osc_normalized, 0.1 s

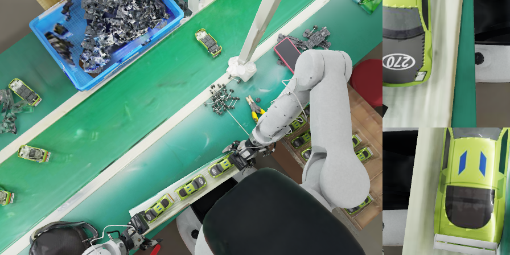R 160 -141 21, -8 75 -65, 99 -1 -13, 115. L 179 267 29, -14 -75 -65, -98 0 21, 114. Camera 244 13 1168, 12 -10 -99, -64 -77 0

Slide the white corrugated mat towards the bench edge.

[0.000, 0.000, 0.000, 0.000, 0.000, 0.000, -0.86, 0.040, -0.009, 0.011, 0.042, -0.030, 0.001, -0.86]
